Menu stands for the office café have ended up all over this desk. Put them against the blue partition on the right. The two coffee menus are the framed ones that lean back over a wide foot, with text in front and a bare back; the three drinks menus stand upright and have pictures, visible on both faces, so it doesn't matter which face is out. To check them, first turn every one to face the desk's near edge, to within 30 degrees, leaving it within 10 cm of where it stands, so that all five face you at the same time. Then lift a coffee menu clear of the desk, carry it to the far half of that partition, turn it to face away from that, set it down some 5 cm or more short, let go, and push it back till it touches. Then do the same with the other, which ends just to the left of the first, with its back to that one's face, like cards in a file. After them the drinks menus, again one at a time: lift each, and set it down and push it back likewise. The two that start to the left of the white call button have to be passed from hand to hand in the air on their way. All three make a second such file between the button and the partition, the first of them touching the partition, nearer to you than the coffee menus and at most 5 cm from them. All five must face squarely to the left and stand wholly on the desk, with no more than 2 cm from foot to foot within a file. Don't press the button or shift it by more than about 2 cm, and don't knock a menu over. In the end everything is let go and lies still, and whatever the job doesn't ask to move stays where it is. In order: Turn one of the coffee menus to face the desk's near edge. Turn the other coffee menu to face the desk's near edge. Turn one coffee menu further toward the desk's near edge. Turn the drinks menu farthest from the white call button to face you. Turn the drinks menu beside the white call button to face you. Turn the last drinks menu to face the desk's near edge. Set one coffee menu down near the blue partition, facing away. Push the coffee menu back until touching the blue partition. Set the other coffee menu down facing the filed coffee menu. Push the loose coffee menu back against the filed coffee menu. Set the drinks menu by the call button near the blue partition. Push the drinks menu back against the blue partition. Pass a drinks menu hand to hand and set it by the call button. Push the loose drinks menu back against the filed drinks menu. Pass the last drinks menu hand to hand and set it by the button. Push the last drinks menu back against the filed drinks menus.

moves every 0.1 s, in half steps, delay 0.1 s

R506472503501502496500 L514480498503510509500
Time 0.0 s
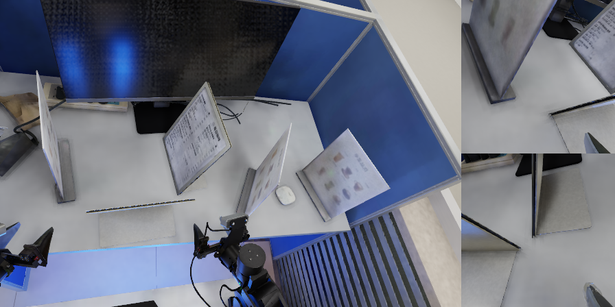C555 R543695313452538579587528540088 L441692299531531590589457484088

R513442506501504492500 L529458499505520517500
R518392513504504490493 L552420494514540529491
R522366516504504490493 L569398489518552537491
R516352515505502493491 L580386478522562542489
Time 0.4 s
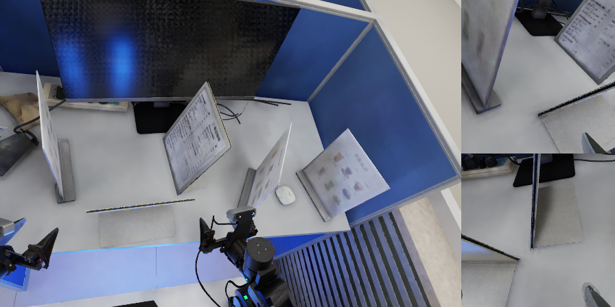C555 R546678315456539581590524537082 L449680298544531584589471464080

R513354510505502495494 L581388473522562542493
R510356516503502496491 L577388472522562542490
R508356524501502496493 L575388476522562542493
R502384551495502495490 L579392488524562540489
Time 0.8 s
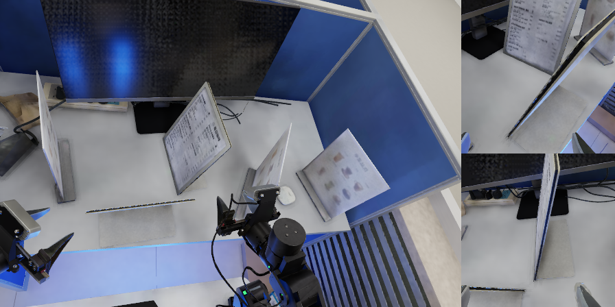C555 R549648319459537583591522536072 L463658294565535567572499430068

R498410575489502494493 L585398498524562540492
R492458610485502495490 L596424507525560536489
R489482632484502497493 L604446511523560532493
R483508641487502506491 L586476506519546523494
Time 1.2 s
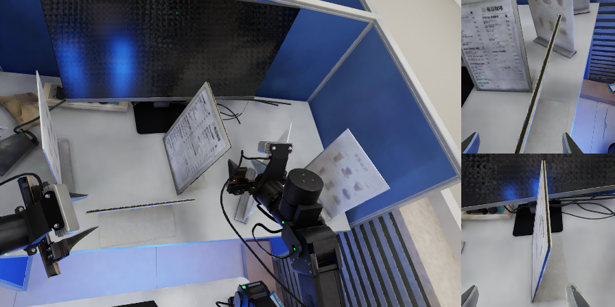C555 R548638339462547579592523531060 L481643296578545544538522410055

R482512639494500513495 L565490498514534512500
R483506607499500516495 L533494495507518505500
R485496579504500515500 L513492496504510501500
R492486539507500509500 L503488496
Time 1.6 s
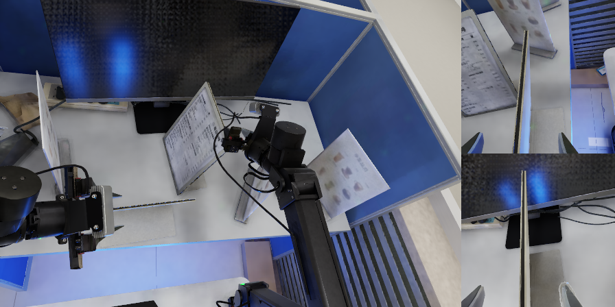C555 R545643360460549577591530528053 L489643297580548536524529407052

R495486515507500505500 L503490494
R498486502 L503492496
R500488500 L503492496
R500492498 L503492496
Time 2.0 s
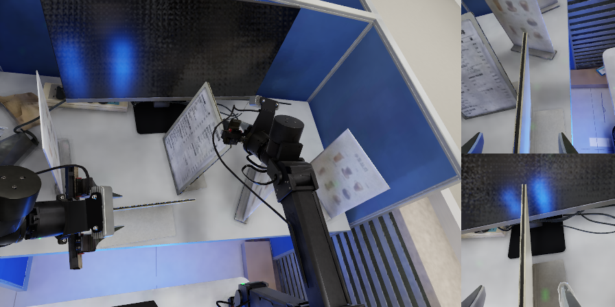C555 R544642362459547578591531529053 L489643297581547535523529407052

R500492498 L503492496
R500492498 L503492496
R500492498 L502492498
R500492498 L500492498
R500494500 L501492496
R500496500 L503490496
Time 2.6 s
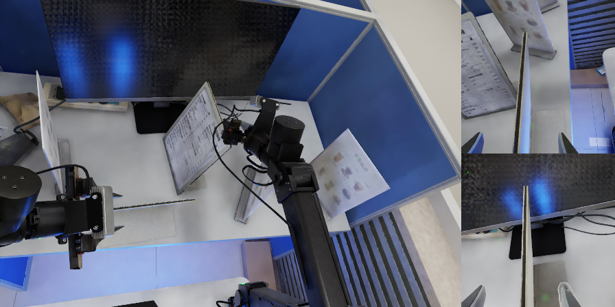C555 R544642362459546579590531529053 L489643297581548535523529407052

L503490496
L503492496
L503492496
L501492496
L500492498
L501492496
L503492496
L503492496
L503492496
L503492496
L501492496
L500494498
L500496498
L500496498
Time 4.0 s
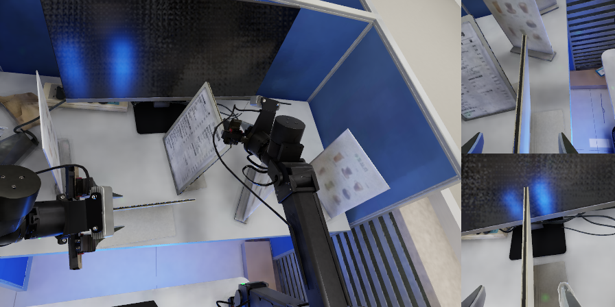C555 R544641362459546579590531529053 L489642296581547535523529407052

L500496498
L499514506
L496532514
R494516501 L495548517
R486534502500498500500 L497552520
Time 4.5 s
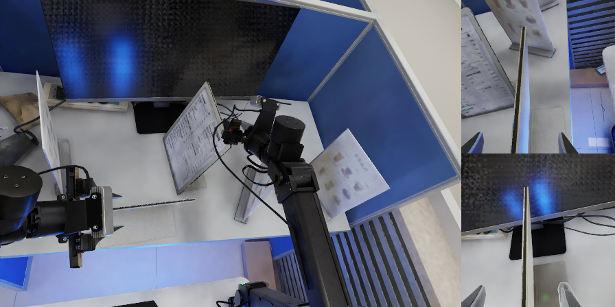C555 R544642362459545579590531529053 L488648298581548535523529407052

R482554501 L499544516
R480560499 L500534514
R484550497 L501514508505502497460
R488538498 L504502503502502498460
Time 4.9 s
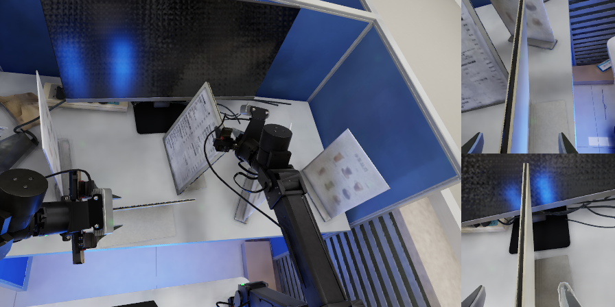C555 R541653361457547577590532530053 L488656301581547535523529407039

R494518499502502500460 L504496501502502498461
R498506500500502500460 L502496500502502498480
R500500500500502498461 L503500496500502500495
R500502500500500498480 L503500496498502500495
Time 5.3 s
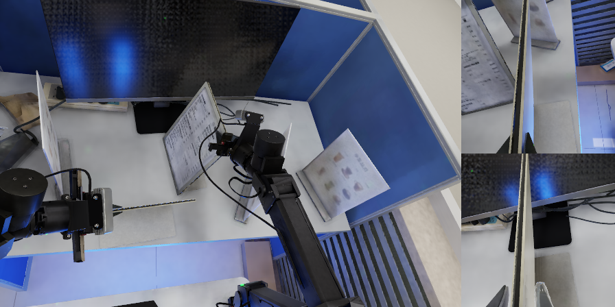C555 R540655361457546578590532530005 L488655301581547536523531408005

L503500496498502500495
L503500496
L503500496
L501500496
L501500494
L507478497505504493495
L512456498512508488495
R497480506508500503496 L515436496514504486495
R492456509515498506496 L517416495517500484495
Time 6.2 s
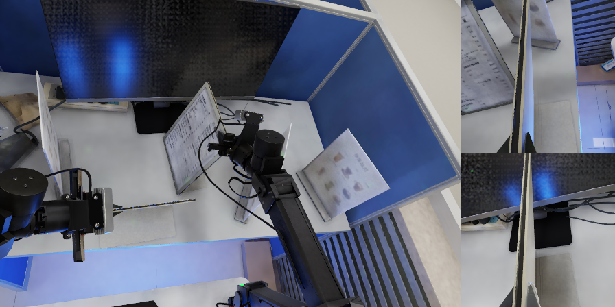C555 R540655361457546578590532531005 L488655301581547535523530407005

R489434506517492509496 L513414494517482484495
R485412504519486509496 L509412497521464483495
R475412494519468507496 L501416506519446483495
R463416488521450507496 L498426512515438482495
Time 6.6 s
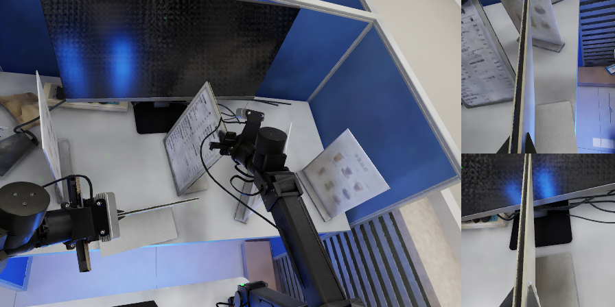C555 R540651360454547575588532534005 L490649297574547548538531413005

R449432490519436509496 L493436519513432482495
R442444493517428509496 L489440520513430482495
R439452500517426511496 L486444526513428482495
R439454504516424513496 L485446530513426482495
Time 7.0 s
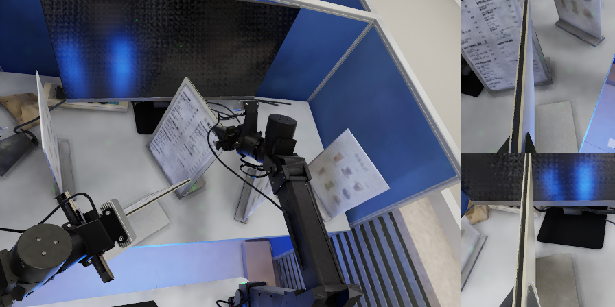C555 R533649361430546554571534562005 L490649296551549571565533431005

R438454506516424517496 L482448534515424484495
R437456500513422518496 L478454535516422486495
R438462494511428522496 L476458539520422489495
R439466490508434526496 L473462540524420492495
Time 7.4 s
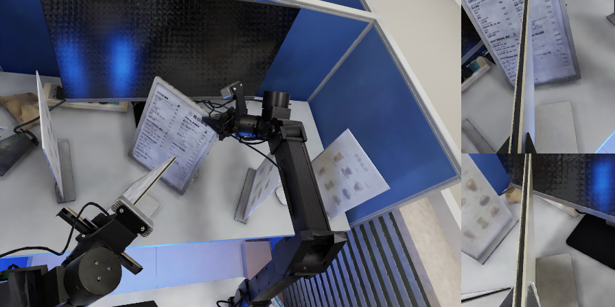C555 R525649367414545525542534584005 L491649300521547586585535460005

R452476484504452525496 L473464542527426494495
R465482478502466525496 L471464540529432497495
R481484481501482518496 L471472532527450498495
R486484488504490515496 L470478524526464500495
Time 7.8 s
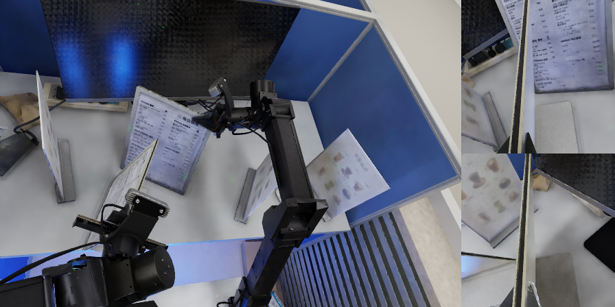C555 R521654368411545510528533590005 L492652304493546588593535489005

R495494493501496506496 L475482516522478502495
R502506498498500498496 L484482512518486501495
R500506498498500498540 L489490506510494502495
R500504498498500500540 L494502501502498500495
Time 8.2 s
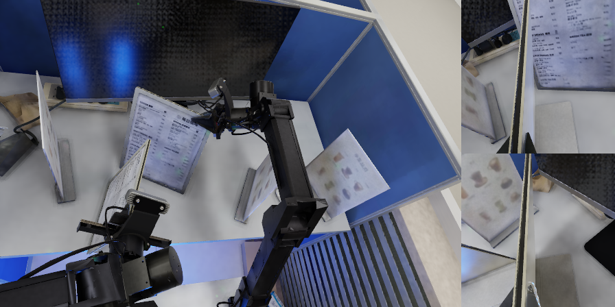C555 R521655368412545511527532591014 L492655305489546588594533494005

R500502498498500500538 L494500501502500502540
R499502496498500502518 L494498501502500502540
R499502496498500502506 L494496501502498502537
R499500496 L493492503504498503517
